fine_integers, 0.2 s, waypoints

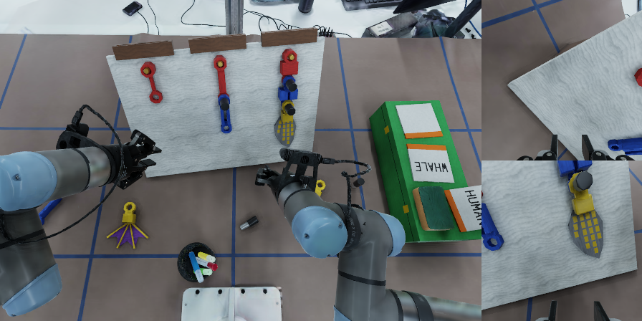R 415 -120 124, 59 9 -80, -9 -98 -17, 47. L 434 187 194, 44 -31 -84, 71 -45 54, 32. Camera 199 -14 797, 34 -2 -94, -1 -100 2
41489,-12039,12373,-28501,2126,-9271,4654,43362,18748,19441,22896,12558,3382,3154

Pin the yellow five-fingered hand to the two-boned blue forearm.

35886,-19963,8812,-30176,6207,-5132,5105,36815,27060,16019,23721,14262,4689,3682
